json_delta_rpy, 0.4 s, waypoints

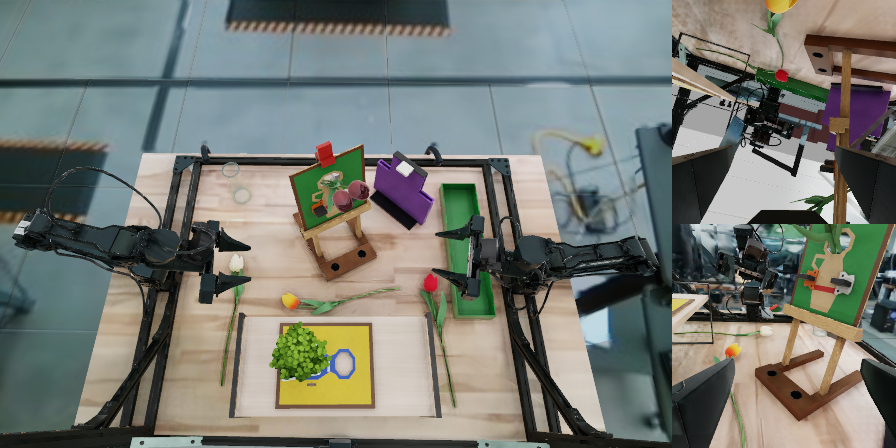R 19 -219 183, 17 98 -4, 98 -17 8, 80. L -15 214 189, 5 -94 -34, 95 15 -27, 80. Camera -311 7 1040, 42 1 -91, 1 -100 0

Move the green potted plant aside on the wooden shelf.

{"left": {"position": {"x": -151.9, "y": -25.4, "z": 24.9}, "rotation": {"roll": 2.7, "pitch": -11.0, "yaw": -10.0}}}
